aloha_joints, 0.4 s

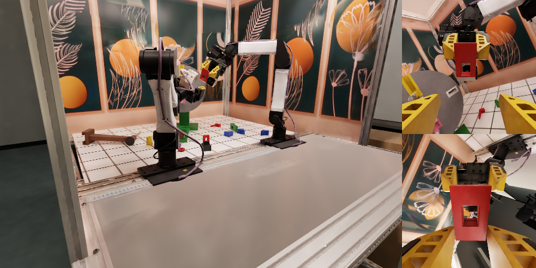R joints 32 88 89 -58 -70 95, 201 -3 337, -31 90 -30, -77 -43 -48, 34. L joints -33 63 11 75 36 15, 191 64 282, 31 -90 31, -78 -42 -47, 65. Camera -667 608 328, 80 -54 -26, -55 -83 0
[-0.574, 1.104, 0.193, 1.308, 0.636, 0.260, 0.70, 0.563, 1.538, 1.555, -1.012, -1.213, 1.652, 0.36]

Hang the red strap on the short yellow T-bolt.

[-0.579, 1.091, 0.204, 1.295, 0.621, 0.265, 0.71, 0.563, 1.537, 1.555, -1.012, -1.213, 1.656, 0.25]
